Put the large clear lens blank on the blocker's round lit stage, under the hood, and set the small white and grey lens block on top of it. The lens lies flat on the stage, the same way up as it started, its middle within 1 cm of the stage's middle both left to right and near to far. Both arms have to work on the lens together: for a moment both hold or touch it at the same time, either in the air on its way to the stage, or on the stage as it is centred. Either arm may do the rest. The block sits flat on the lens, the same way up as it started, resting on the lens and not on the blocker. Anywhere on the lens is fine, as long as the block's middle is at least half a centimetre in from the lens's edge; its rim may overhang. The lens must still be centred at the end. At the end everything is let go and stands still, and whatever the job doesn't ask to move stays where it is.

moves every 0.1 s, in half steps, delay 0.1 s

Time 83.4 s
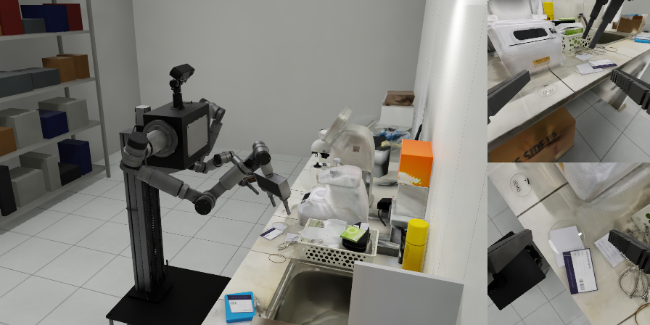C520 R538699652531593522558500419086e464674624 L525697694553525419416499445092e442710805 E500533

R499530503
R499540504
R499544504
R497544503
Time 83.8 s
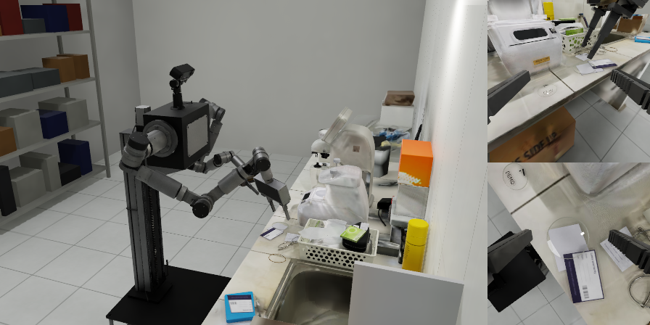C520 R538705653531593522558500419086e462677624 L525697694553525419416499445092e442710805 E500533

R497538503e485518518
R499530503e487514519
R499520504
R499514503
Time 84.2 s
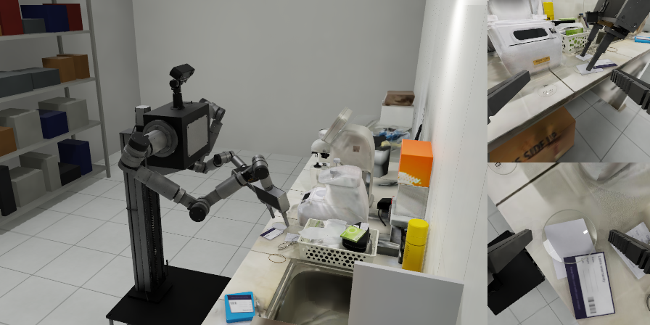C520 R538714653531593522558500419086e458682627 L525697694553525419416499445092e442710805 E500533

R500506500
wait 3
R500502500
R500506500
R503508501499500503500
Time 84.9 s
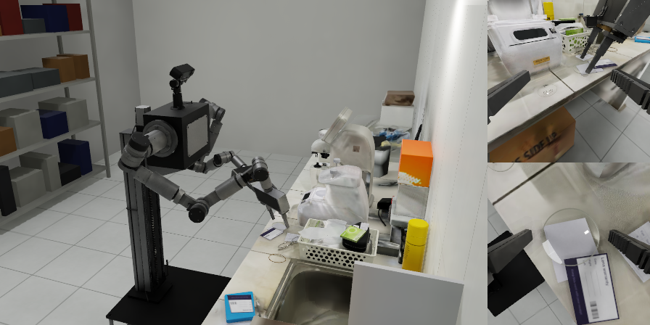C520 R538715654531593522558500419086e458683627 L525697694553525419416499445092e442710805 E500533

R503506501
R502506499
R500508500
R500506500
